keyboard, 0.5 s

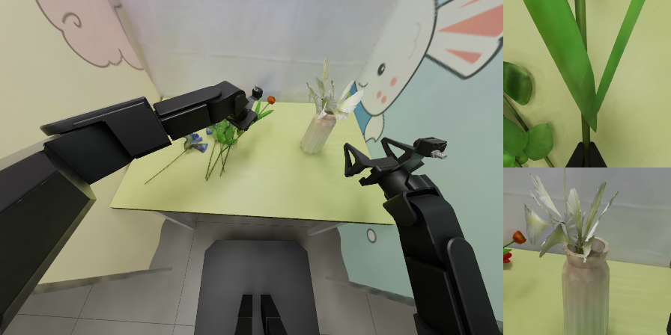R 283 308 238, -17 9 98, 99 0 17, 99. L -21 434 416, 21 95 24, 74 1 -67, 2. Base. Camera 550, 0 87 49, 100 0 0

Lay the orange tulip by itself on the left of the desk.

L> a67 f3 w14 k2 q4 x2
